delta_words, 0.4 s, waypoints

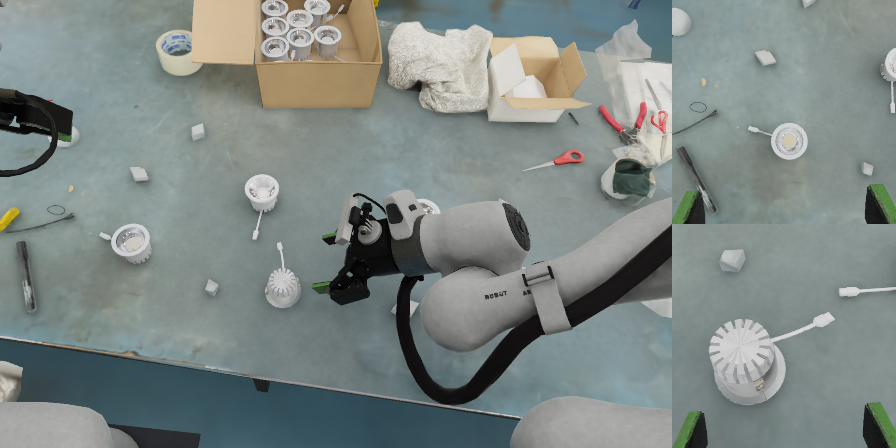R 25 768 353, -75 65 11, 17 2 99, 86. L -328 462 375, 4 89 46, 100 -1 -7, 85. Camera 848, 6 87 49, 100 -7 0

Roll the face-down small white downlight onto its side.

R right 2 up 7 near 19 tipaway 2 ccw 6 tipleft 6 close 1
